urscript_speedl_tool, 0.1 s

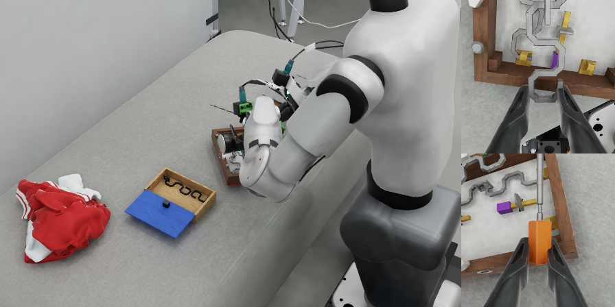R 84 847 1130, -84 50 -20, -13 18 98, 12. L 47 849 998, -14 97 21, 91 4 40, 19. Camera 895, 0 64 77, 100 -1 0

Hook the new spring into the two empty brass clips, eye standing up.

speedl(in_tool([0.007, 0.008, 0.008, 0.00, 0.00, 0.04]), a=5) # right
rq_move(255) # right
speedl(in_tool([0.034, 0.076, 0.016, -0.06, -0.02, 0.38]), a=5) # left
rq_move(255) # left
